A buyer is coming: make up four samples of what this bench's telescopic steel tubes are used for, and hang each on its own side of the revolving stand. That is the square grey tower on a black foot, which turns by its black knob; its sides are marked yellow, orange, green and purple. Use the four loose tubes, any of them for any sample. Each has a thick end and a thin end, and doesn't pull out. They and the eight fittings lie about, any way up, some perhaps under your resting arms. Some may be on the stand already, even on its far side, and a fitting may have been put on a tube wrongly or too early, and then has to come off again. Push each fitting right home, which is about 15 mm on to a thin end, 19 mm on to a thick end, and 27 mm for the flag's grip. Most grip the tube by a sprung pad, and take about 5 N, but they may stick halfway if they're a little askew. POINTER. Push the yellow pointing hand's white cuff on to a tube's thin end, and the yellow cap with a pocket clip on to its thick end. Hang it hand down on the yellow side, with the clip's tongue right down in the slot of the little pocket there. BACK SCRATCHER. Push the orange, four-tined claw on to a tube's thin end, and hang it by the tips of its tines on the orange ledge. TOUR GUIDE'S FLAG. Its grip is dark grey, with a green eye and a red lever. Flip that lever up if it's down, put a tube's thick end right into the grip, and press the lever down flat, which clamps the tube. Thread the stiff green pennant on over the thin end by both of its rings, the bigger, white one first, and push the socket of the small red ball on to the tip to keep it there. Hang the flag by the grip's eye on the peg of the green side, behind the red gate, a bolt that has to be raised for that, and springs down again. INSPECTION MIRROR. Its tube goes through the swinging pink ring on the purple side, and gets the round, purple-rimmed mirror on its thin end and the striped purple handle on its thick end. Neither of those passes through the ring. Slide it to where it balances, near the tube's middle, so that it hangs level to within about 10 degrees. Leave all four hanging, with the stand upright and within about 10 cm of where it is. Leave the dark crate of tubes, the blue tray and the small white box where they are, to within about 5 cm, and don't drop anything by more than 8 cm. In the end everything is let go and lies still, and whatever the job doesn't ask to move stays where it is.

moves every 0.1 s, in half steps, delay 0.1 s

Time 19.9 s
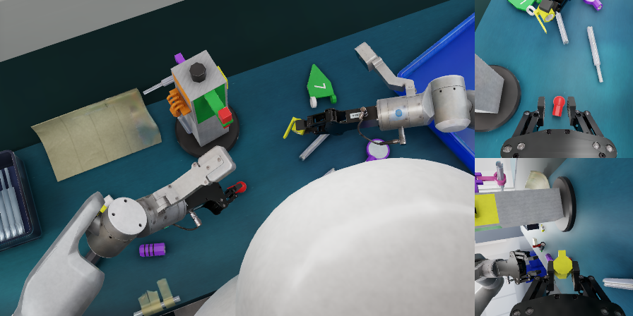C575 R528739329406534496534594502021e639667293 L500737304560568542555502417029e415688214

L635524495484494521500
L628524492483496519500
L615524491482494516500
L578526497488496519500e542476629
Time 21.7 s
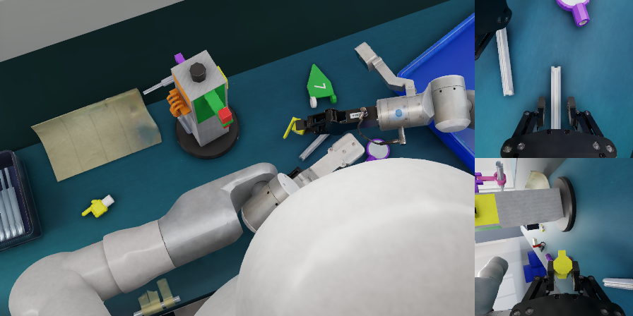C575 R528739329406534496534594502021e639667293 L539757306539587531562500421029e440698256

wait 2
L500502500
L500504500
L500504500
Le494488508
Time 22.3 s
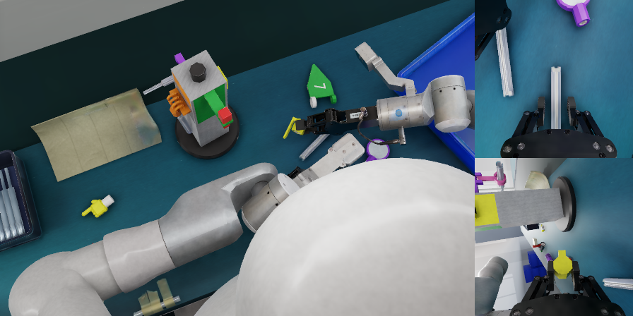C575 R528739329406534496534594502021e639667293 L539757306539587531562500421029e440697257

Le494488508
hold
hold
hold
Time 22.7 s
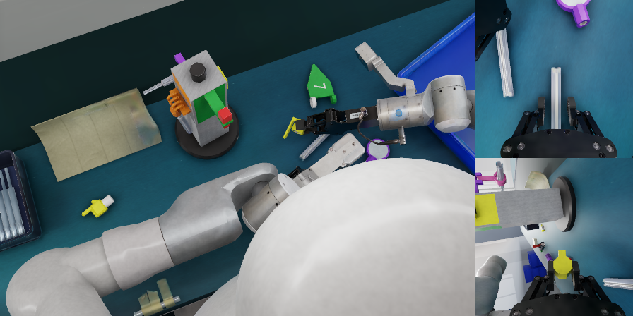C575 R528739329406534496534594502021e639667293 L539757307539587531562501421029e440696258

hold
hold
L498502499498498499471
L498502499498498499471
L500500500500500500483
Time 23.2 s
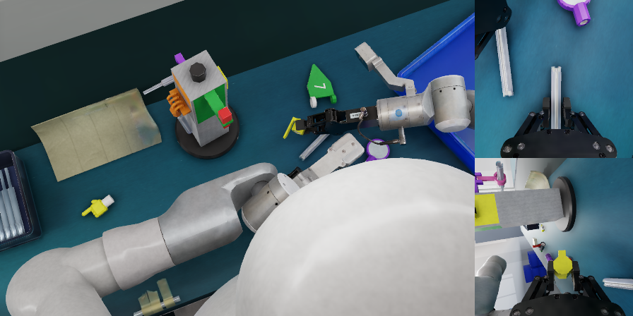C575 R528739329406534496534594502021e639667293 L539758306539587531562500421015e440696258

L502498501501500498489e495488511
L502498501501500498489e495488511
L497498501500500500489
hold
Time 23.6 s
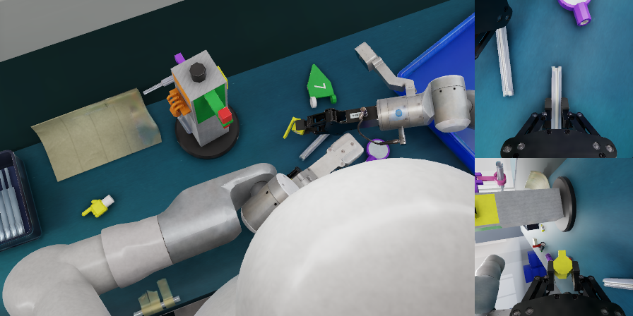C575 R528739329406534496534594502021e639667293 L539758307539587531562500422012e439695259

hold
hold
hold
hold
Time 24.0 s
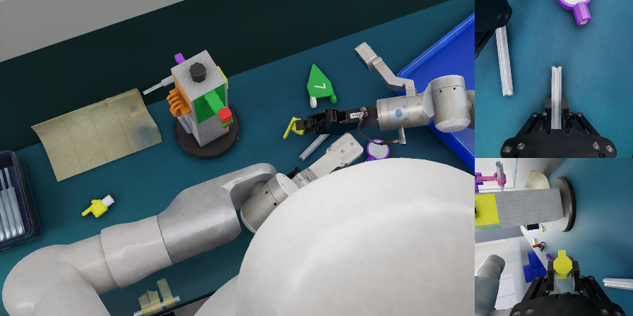C575 R528739329406534496534594502021e639667293 L539757306539587531562499422012e439695259

hold
hold
R499500497 L498480499
L496460498
R487494486510498502490 L478460490500498485490
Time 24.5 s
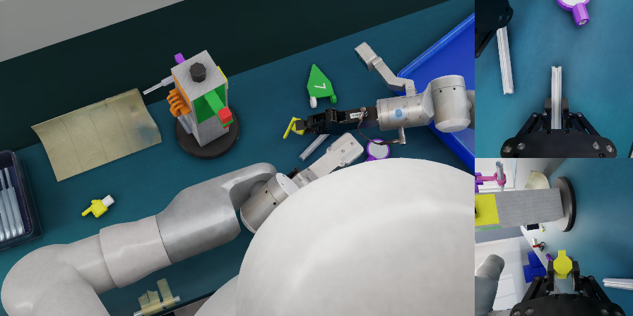C575 R528739329406534496534594502021e639667292 L538755306539587530562499422012e437694257

R476488474517496505490 L458470482499494471490e413464454
R463480456526496511490 L419480471499492458490e376448405
R455478448534496512490 L402476464500492445490
R451476437534494512490 L383480463497490442490
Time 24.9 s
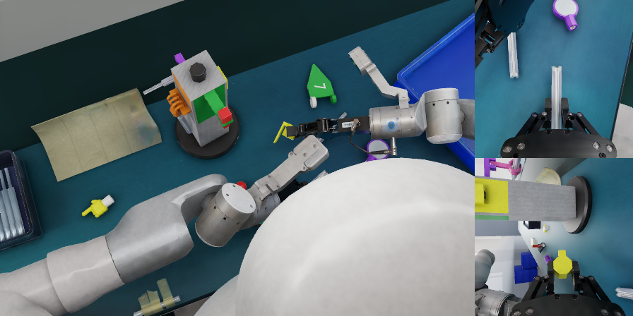C575 R523736324404529500529594519021e640668292 L530747302561572532561482423012e422687245

R447474436535494515490 L385480463496490439490
R450476439533494514490 L387486473493488447490
R455478443529494513490 L393492480492488453490e483480412
R464482456522496510490 L422494490494490465490e497496442
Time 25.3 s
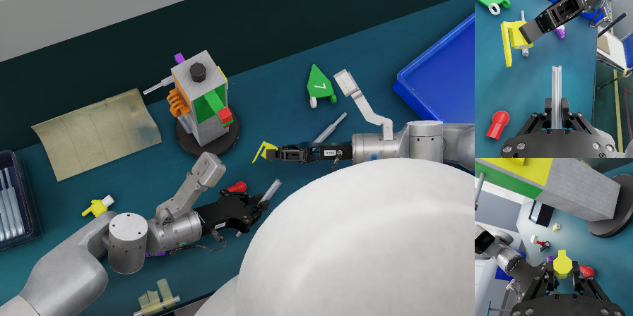C575 R513731313402519503519587545021e639671291 L510740295585540534551454427012e407677221

R474488465515496506490 L441504494491490475490
R486494481507498503490 L471502496495496487490
R495498491e501510492 L487506499
R500500496e502506490
